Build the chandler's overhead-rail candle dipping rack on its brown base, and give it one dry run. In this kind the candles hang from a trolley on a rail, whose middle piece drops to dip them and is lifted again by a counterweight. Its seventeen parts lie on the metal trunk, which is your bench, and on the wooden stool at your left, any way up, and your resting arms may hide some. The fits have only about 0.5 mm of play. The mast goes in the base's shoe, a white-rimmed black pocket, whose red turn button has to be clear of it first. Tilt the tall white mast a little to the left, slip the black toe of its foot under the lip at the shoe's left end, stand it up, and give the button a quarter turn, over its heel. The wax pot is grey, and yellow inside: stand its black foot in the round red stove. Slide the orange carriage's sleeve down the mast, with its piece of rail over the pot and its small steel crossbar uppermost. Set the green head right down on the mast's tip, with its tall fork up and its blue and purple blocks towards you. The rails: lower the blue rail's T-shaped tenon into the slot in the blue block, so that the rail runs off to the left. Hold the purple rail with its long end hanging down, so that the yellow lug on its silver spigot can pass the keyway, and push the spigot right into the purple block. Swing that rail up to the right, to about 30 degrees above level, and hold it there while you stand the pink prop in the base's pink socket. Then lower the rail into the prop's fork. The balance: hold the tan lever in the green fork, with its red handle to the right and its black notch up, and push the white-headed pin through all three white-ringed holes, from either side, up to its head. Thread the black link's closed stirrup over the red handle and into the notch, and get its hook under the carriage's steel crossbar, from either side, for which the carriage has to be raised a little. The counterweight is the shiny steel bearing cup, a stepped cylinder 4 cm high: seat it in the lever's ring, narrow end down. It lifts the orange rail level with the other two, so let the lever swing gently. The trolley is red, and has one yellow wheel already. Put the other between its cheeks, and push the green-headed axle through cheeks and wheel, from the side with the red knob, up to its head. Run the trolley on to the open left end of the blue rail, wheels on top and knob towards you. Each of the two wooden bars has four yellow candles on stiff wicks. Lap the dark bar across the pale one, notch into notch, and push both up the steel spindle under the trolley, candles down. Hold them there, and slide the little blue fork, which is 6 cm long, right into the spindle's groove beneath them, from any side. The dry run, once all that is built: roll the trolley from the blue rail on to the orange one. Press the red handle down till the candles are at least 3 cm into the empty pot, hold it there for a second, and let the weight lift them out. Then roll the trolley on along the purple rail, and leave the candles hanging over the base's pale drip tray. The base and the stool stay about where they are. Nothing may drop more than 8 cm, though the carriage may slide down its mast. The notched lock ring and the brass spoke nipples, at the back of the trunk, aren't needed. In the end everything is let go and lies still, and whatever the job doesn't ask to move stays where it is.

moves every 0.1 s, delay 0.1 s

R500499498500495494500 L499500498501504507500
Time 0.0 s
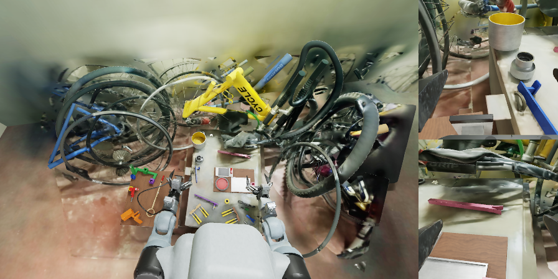C563 R561766332490527596599501510102e584739171 L457767339520528594598497480101e424741179

R501497495501490487500 L498501496502508515500
R503496494501489484500 L498501495502509517500
R502497495500489485500 L499501495502509517500
R501497496500488486500 L498501495502509517500
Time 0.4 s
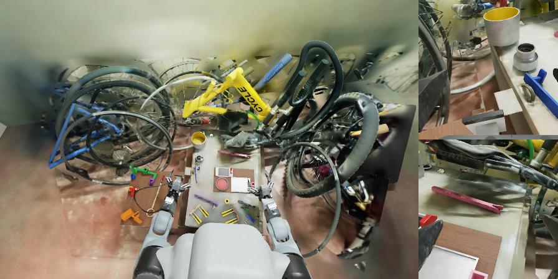C563 R561765330482529594596484523102e593735171 L457768338524530592594517470101e416738180

R502497496500488485500 L498502494502509516500
R502497496500489485500 L499502495502510516500
R501497497500489485500 L499502495501510517500e470483510
R501498497500488485491 L498501496502509517500
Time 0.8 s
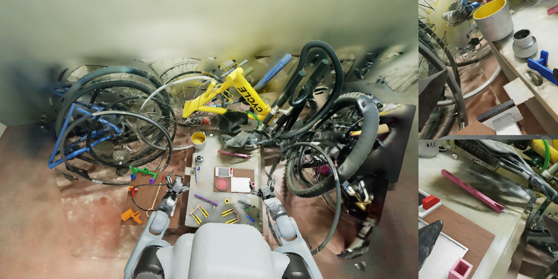C563 R561764329473534590585464539102e606728174 L456769336529534590582540459101e405732183

R501498498500488485491 L500501495502509517500
R501498498499489485487 L500502495502510516492
R500498498499489485492 L500501495502510516492
R500498499500488485490 L499502495502509517489
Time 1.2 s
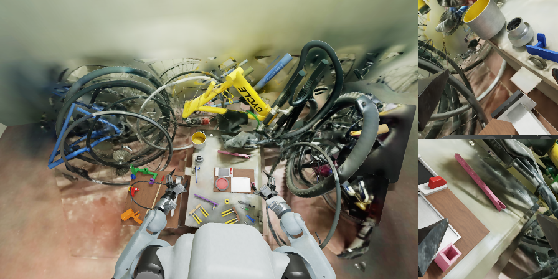C563 R562764328467542585568448552090e617720180 L456769334532538587563560451098e394725187

R501499499500488486493 L500501495502510516493
R501498500499488486490 L500502495502510516491
R501498500499488485492 L498502496503510517494
R500497501500488485490 L499502495503510516491
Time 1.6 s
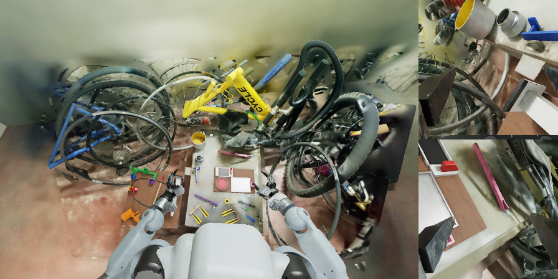C563 R562764327462550578545437563079e627712187 L455769333533543584539575446087e385718193

R499498501500488486493 L499502494503510516493
R500498501500488486490 L498502494503510516491
R501498500500487486493 L497502494503510516494
R501499500500487486490 L497503493503509516492
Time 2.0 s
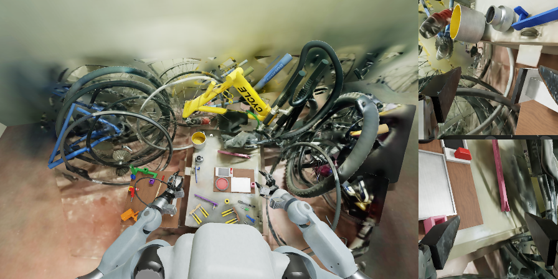C563 R562764327460560569515430570067e636702198 L454770331535548581508584447076e377708199

R502500501500488486493 L497503493503509516494
R501500501500488486490 L497503492503510516492
R500500501500488486493 L496503492504510516494
R499501502501487486491 L496504492504510516492
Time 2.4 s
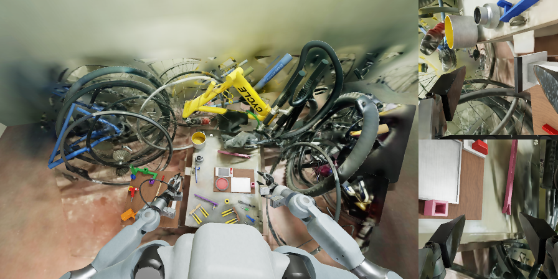C563 R562764327461567563492429570058e641693207 L453771328534551579484586452068e373701203

R499501502501487486493 L496504491503510516494
R500503501500488486490 L495504491503509516492
R499504501500488486493 L495504491504509516494
R499505502500487485490e495436554 L495505490504510515492
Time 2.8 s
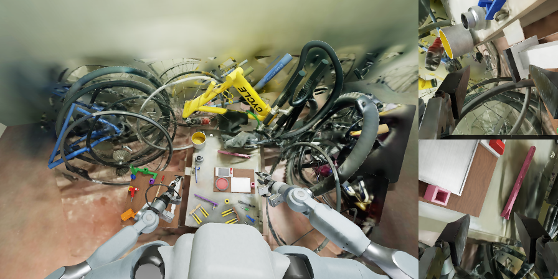C563 R561764328464575556462433564046e644673225 L451772325532554578454580463058e369692208

R498505502500487485493 L495506489503509516494
R497505503501488485490 L495507489502509516492
R496505504501488485493 L497506489503509516494
R494506504500487486491 L495506490503509516492
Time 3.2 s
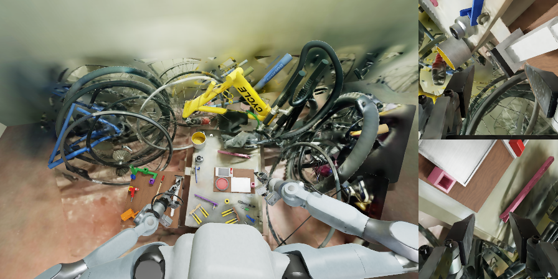C563 R560766329471580552441442556037e640656242 L449774321530557576434570473051e368687210

R494505506500487486493 L497507488502509516494
R494506508501488486494 L497507488502509516495
R492506509501488486500 L498508488502509516500
R491508508501488485500 L497509488502509516500
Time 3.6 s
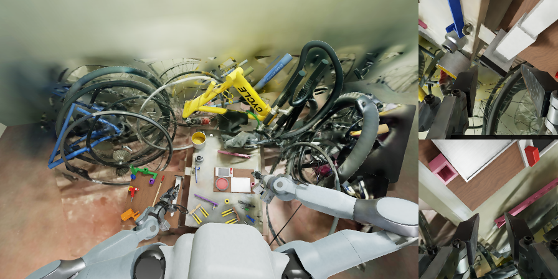C563 R558768331479585548421456543028e632645259 L447776317525561575416552486044e367683213

R491507510501488485500 L498510486501509516500
R489508510500488486500 L498511485501509516500
R489508513501488486500 L500510486501510516500
R490508512501489487500 L499510487501509515500
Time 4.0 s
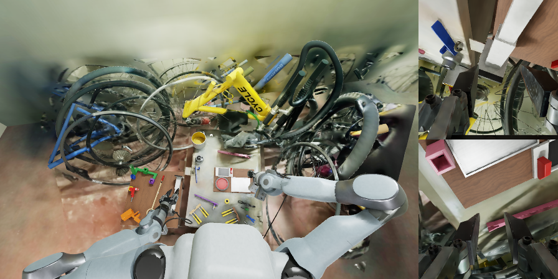C563 R553772336491588546406477525028e617639277 L445780312519564574404527502043e365680221

R491507510501491489500 L500508489501507512500
R492506509501493491500 L500507490500505510500
R495503505500496495500 L501504494499503505500
R497503504500497496500 L501502496500503504500
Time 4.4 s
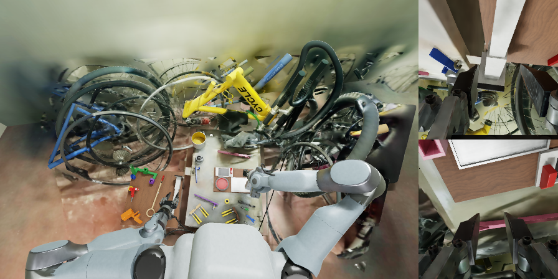C563 R550774338497589546402488516028e606637286 L445783309516566573401513509043e365679230

R497503505501496495500 L499502497501503505500
R495504506501495494500 L500504495500503506500
R495504506500496494500 L500504495500503506500e502495535
R495503506500496495500 L501504494500504506500
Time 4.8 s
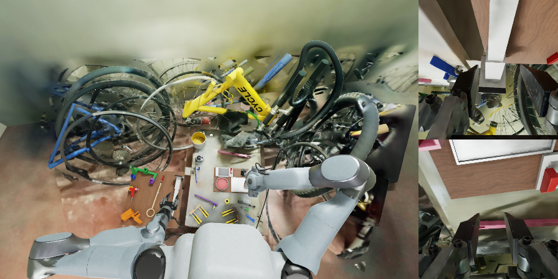C563 R549776340501588547401496510028e601637290 L445784308513566574401506513043e365678237

R496502504500497496500 L500503496500503505500
R499501502 L501502497
hold
hold
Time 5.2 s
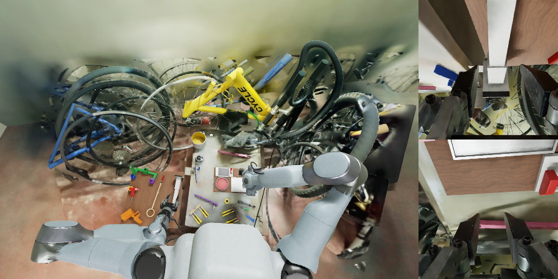C563 R548776341503588547400500507028e596636293 L445785307512567573401500516043e366676247

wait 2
L500506502
L500512504500499500500
L500515505
L501514505
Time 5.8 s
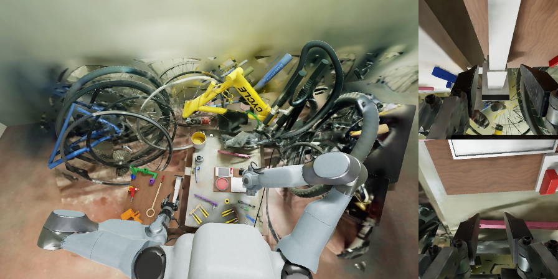C563 R548776341503588547400500507028e596637293 L445787308512567573401501515043e368677256

L500510505
L500508506e502505506
L499506506e502504504
L500506506
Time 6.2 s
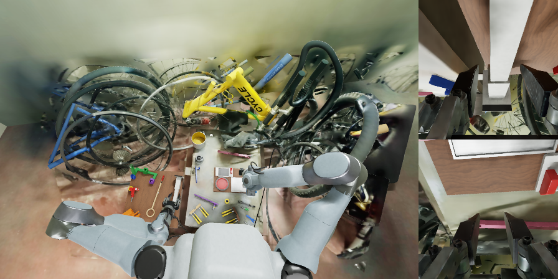C563 R548776341503588547400500507028e596637293 L445791310512567573401500515043e370679263

L501506505
L500506505
L499505505
L500502503
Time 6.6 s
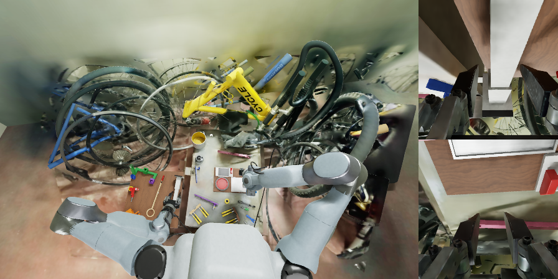C563 R548776341503588547400500507028e596637293 L446793312512567573401500515043e372680266

hold
L499501500499499500460
L499501500499499500460
L500500500500500500470
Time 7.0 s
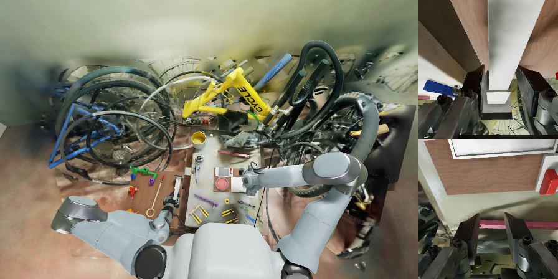C563 R548776341503588547400500507028e596637293 L446794312511568573401501515025e372680267

L500500501500501500482
L500500501500500500482
L499499501500500500482
hold
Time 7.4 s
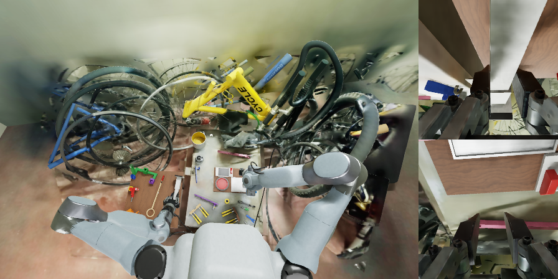C563 R548776341503588547400500507028e596637293 L446794312512568573401501515020e372680267

hold
hold
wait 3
L501487506
L502474511500500499490
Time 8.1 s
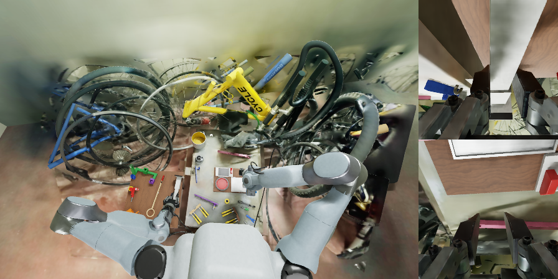C563 R548776341503588547400500507028e596637293 L446793313512568572401500515020e371679264

L507470516499498494490
L510474516496497491490
L513478518494497488490
L514481518493496485490
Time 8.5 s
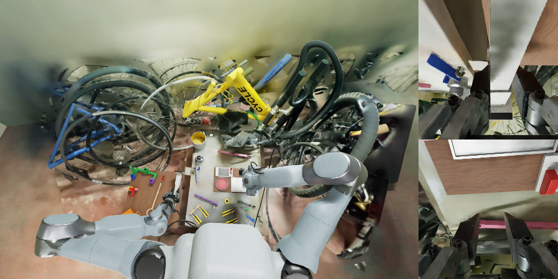C563 R548776341503588547400500507028e596637293 L449784316516572568401510513020e366675249

L514481519493495485490
L513482519492495485490
L514482518492496485490
L513482518492495486490
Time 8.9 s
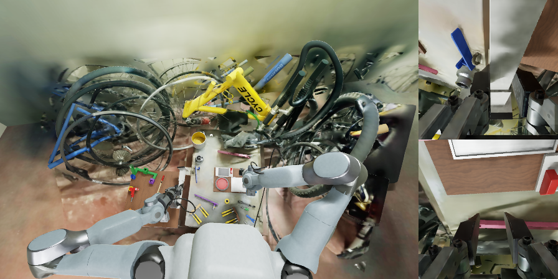C563 R548776341503588547400500507028e596637293 L456778321530576558406534503020e365678237

L514483516492495487490
L514483515492496487490
L514484512490496487490
L514484512490495488490
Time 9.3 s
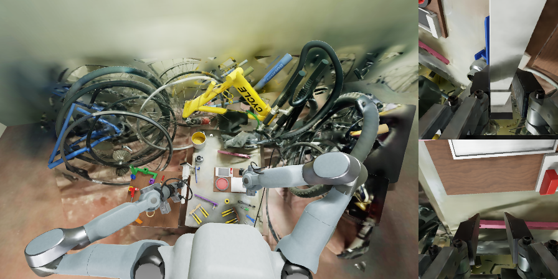C563 R548776341503588547400500507028e596637293 L463772325542576549416553490020e365677238

L514484512490495488490
L514485510489495488490
L514485510489494489490
L515486509489494490490
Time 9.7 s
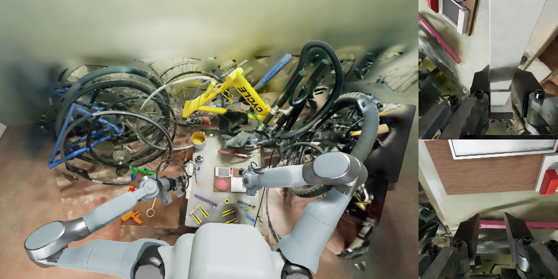C563 R548776341503588547400500507028e596637293 L470766328553575539429565472020e366674244

L515488507488494491490
L515490507486494491490
L515491507486494492490
L514492508486494493490
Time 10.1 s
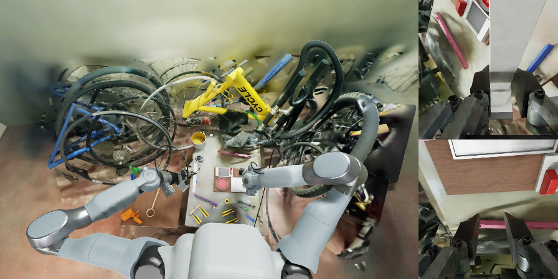C563 R548776341503588547400500507028e596637293 L477761329562573529443567453020e368668253

L515493508486495492490
L515494509486495492490
L515496509485494493490
L516497509485495493490
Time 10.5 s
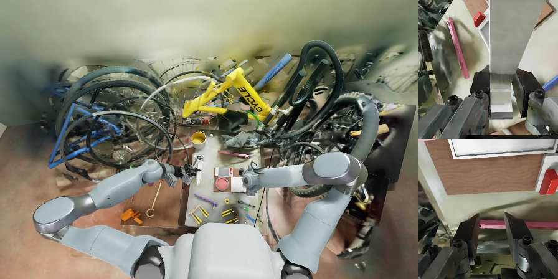C563 R548776341503588547400500507028e596637293 L484757332569570519457561434020e372664263

L516498509485495493490
L516499510485495493490
L517500509485496492490
L517501510484496492490
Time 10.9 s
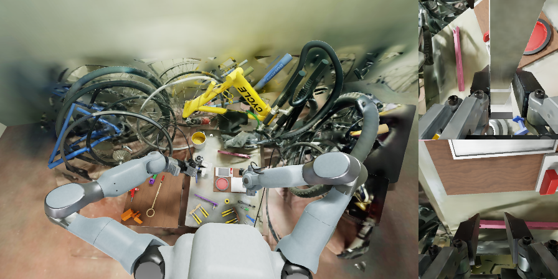C563 R548776341503588547400500507028e596637293 L492755335576564509469549418020e377662274

L517504510484495493490
L518505510485495493490
L519506508484496493490
L520507508484496493490
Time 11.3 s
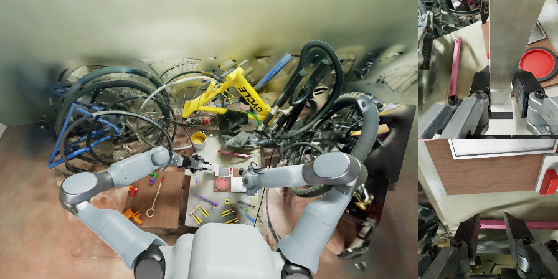C563 R548776341503588547400500507028e596637293 L500755338583555500480531407020e383664284

L519509508486496493490
L517510505488496494490
L514509504490497495490
L512506502492498496490
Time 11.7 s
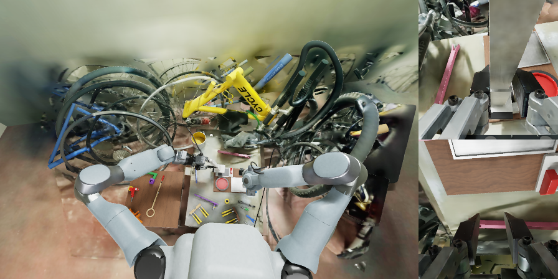C563 R548776341503588547400500507028e596637293 L508758341589546496488513402020e389669292

L509506502494498497490
L507505501495499498490
L507504501496499498490
L508504502496499497490
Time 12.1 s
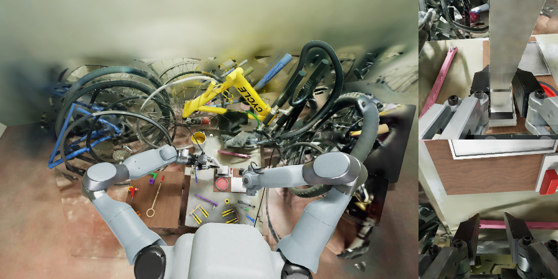C563 R548776341503588547400500507028e596637293 L511760341591542494492505400020e392672295

L508504501496499497490
L506505501496499498490e508503507
L504502500e506500505
L501502499
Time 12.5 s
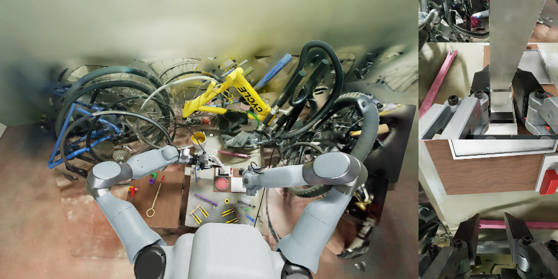C563 R548776341503588547400500507028e596637293 L514761342592538494494500400020e394675297

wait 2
L501500499
L501500498
L500501499
L500501499
L500504500
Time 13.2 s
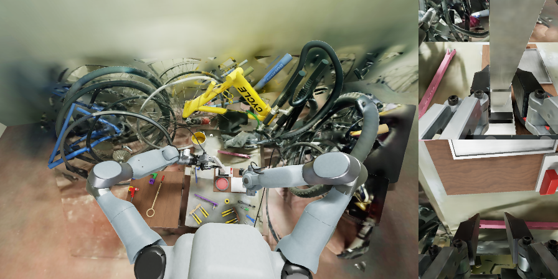C563 R548776341503588547400500507028e596637293 L514761342592538494493500400020e395675297

L500507500
L500508500
L500508499
L500508499
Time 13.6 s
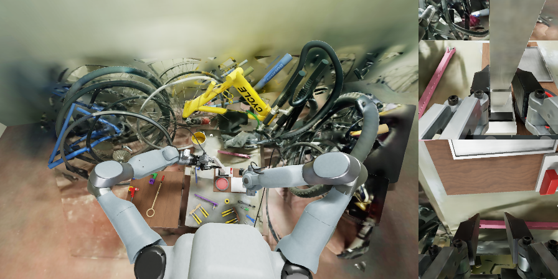C563 R548776341503588547400500507028e596637293 L514763342592538494493500400020e395675298

L500509499
L500508500500500503490
L500508500500500505490
L502505500501500509490
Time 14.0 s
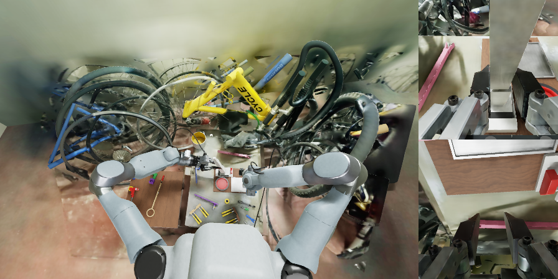C563 R548776341503588547400500507028e596637293 L514766342592540494493499400020e396675299

L502506500501500512490
L505502499501500511490
L506501499501500509490
L506501499501501507490
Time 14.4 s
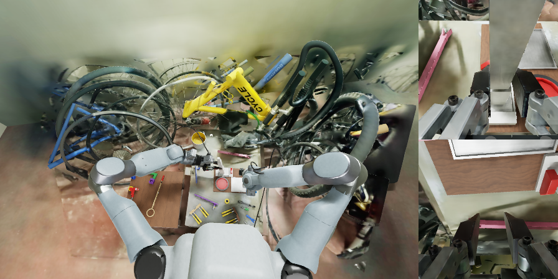C563 R548776341503588547400500507028e596637293 L515768342584553494494499400020e398670300

L506502500501501507490
L506502500501500507490
L506502500501500507490
L504500500500500504490
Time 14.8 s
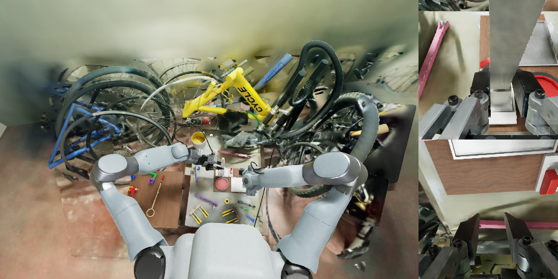C563 R548776341503588547400500507028e596637293 L518769341578562494493499400020e402666302

hold
hold
hold
L500500501500500500520
L500500501500500500520
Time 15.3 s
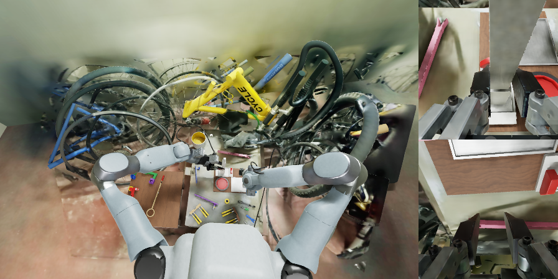C563 R548776341503588547400500507028e596637293 L518769341577564494493499400021e403665303

L500500500501500500517
L500500499500500500506
hold
hold
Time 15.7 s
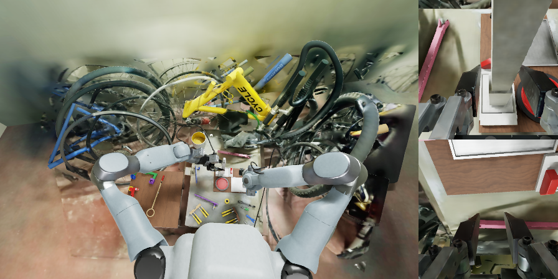C563 R548776341503588547400500507028e596637293 L518768342577564495494499400038e403664303

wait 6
R492501498 L490493500
R484502497 L480485501
R480503496 L476481504
R482503497 L477481504
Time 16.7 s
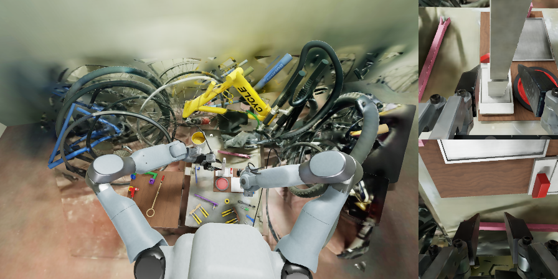C563 R544777340504588547400501507028e594637295 L513765342577564494494499400038e399663299

R484502497 L475488512501493499500
R486501498 L473494521501487498500
R491501499 L481499514500490498500
R492501499e503507503 L483501516500489499512
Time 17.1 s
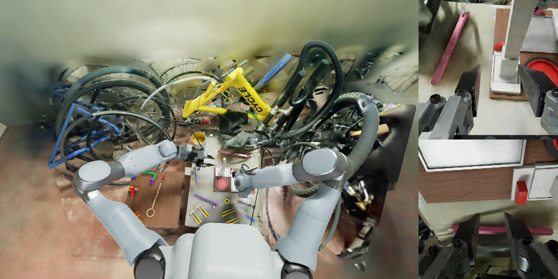C563 R538778339503588547400500506028e590640298 L502761348578562504506499400038e391662292

R491501498501500501500e503509503 L479503521501486498512
R491501498 L480504518501489499508
R492501497 L482506517500489499518
R491501498 L480507523501486499517
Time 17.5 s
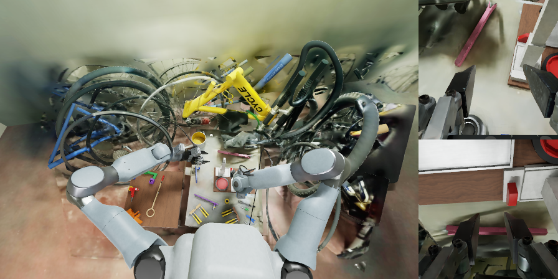C563 R535778339503588548400500507028e590642299 L495762356578561517521500402052e386663288

R492501498 L481507519500488499511
R494501499e504509502 L482507518500488499518
R494501499e506510502 L479507525501485499516
R494501498 L483507518501488499511
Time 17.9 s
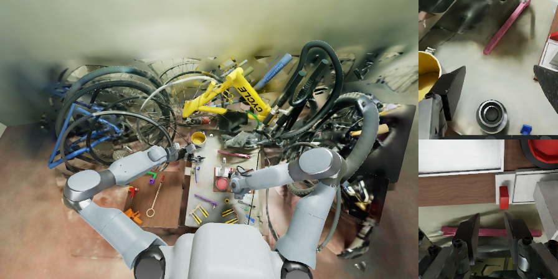C563 R533778338503588548400500506028e589643300 L486764365573559533540501408073e384665285

R493500499 L484507517501488499517
R493501499 L482506521500485499515
R495501499e504507501 L487505515500489499510
R496501499499499500500e507508500 L490504512500491499510
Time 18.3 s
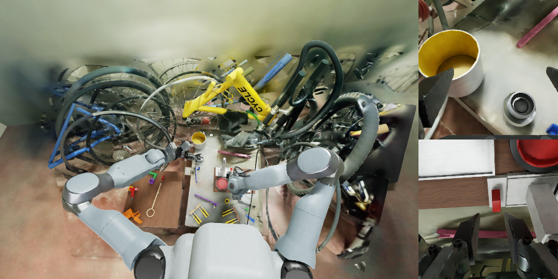C563 R530779338503588548400500506028e589645301 L478767374566558547557501418093e382668283

R496501499 L489504513500489499508
R496500500 L490504512500490499506
R497500500 L495503507500494499500
L495502507500494499500
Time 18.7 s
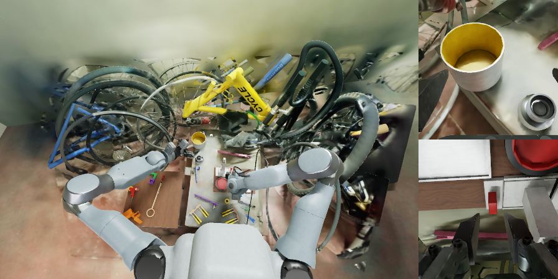C563 R529779337502588547400500505028e590648302 L473769379559557556569501427101e381669283

Re506506500 L495502507500493499500
Re508507499 L497502505500494500500
L498502504500495500500
L498502505500496499500
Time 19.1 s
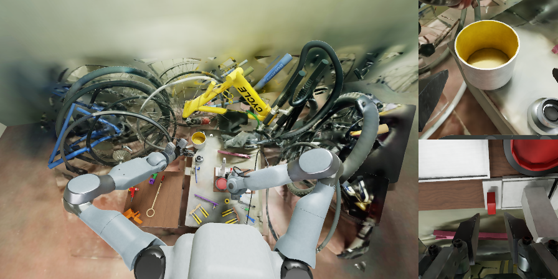C563 R529779337502588547400500505028e591649302 L471769382554557561575500434101e381670283

L498502505499496499500
L497502505500496500500
L500500503
L502501500
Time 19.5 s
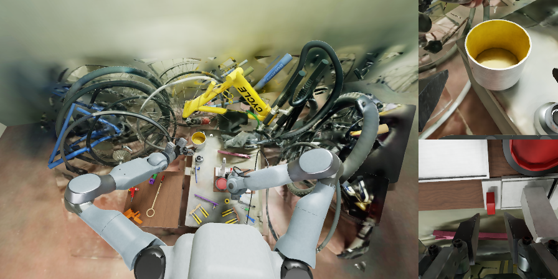C563 R529779337502588547400500505028e591649302 L469770384551557564578500438101e382671283

L503500499
L503500499
L502500500
L502500500
L502500500
L502500500
L502500500
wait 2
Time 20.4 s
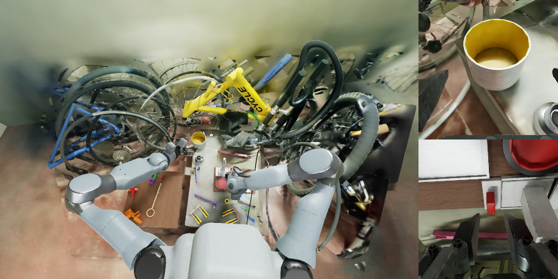C563 R529779337502588547400500505027e591650302 L470770384551557564578500438101e382671283

hold
R501508504
R501515508
R502515506
R501512505
R500511505
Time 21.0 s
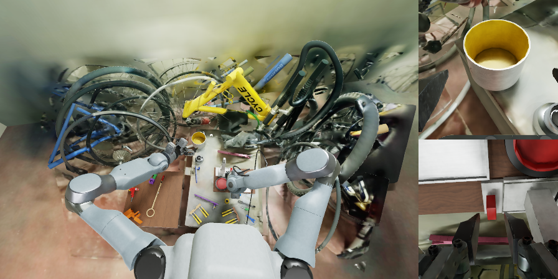C563 R529783340502588547400500506027e591653303 L470770384551557564578500438101e382671283

R501510505e503513502
R501509504e505513501
R500508503
R499504502
